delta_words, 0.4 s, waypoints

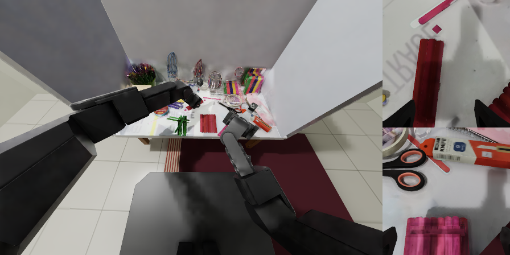R 254 466 294, 46 72 52, 74 1 -67, 99. L 25 476 449, 39 86 32, 67 -3 -74, 58. Base. Camera 528, 0 86 51, 100 0 0

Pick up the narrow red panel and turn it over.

R left 15 down 14 near 5 cw 1 tipleft 1 open 1 L left 9 down 10 away 10 tipaway 1 cw 4 tipright 1 close 2 B500500500
